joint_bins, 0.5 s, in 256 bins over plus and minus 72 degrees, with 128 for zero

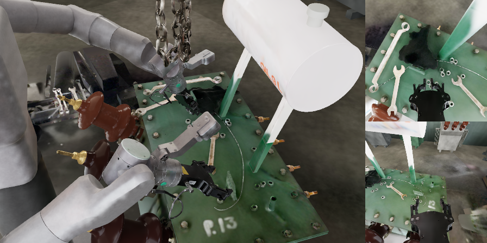R joints -6 20 -4 -126 31 62 -15, 459 -227 159, 80 10 -58, 14 -99 1, 70. L joints -61 30 77 -78 -129 13 75, 538 175 39, 38 17 -91, 41 -91 0, 16. Camera 211 -718 812, 24 72 -66, 95 -32 0

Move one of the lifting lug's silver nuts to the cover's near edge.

128 128 128 128 128 128 128 255 128 131 130 119 127 124 130 0
